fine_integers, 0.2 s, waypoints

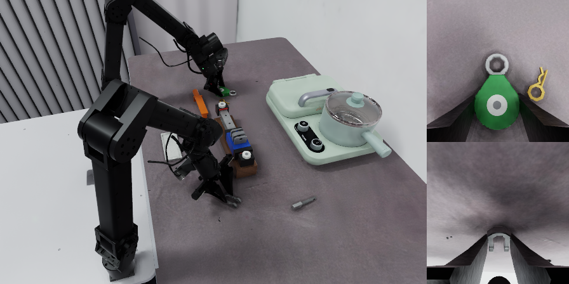R 291 -192 15, 38 -45 -81, 77 63 1, 25. L 418 285 17, 45 -23 -86, -47 -88 -1, 50. Camera 136 -619 687, 19 68 -71, 96 -27 -1
29120,-19210,1508,10942,23034,-3412,2533,41829,28451,1695,28380,-7170,7747,4966

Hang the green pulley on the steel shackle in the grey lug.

29133,-19127,2174,10942,23034,-3412,1348,41724,28387,2229,28305,-7128,7737,3820
